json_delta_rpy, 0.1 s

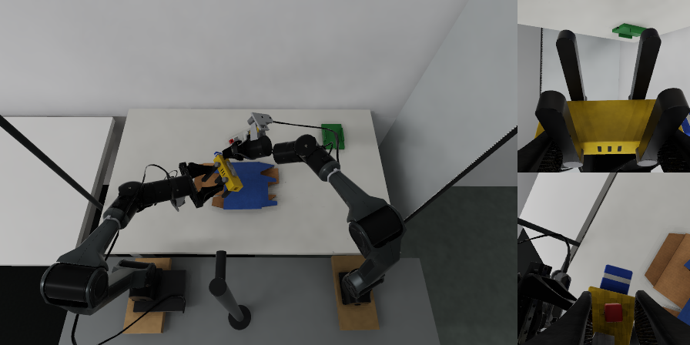R 318 66 250, 12 84 -53, 50 -51 -70, 32. L 246 110 230, 43 -85 -31, 88 47 -5, 68. Camera -160 -27 1014, 48 1 -88, 3 -100 0

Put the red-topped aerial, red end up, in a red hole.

{"right": {"grip": 0.33}, "left": {"grip": 0.43}}
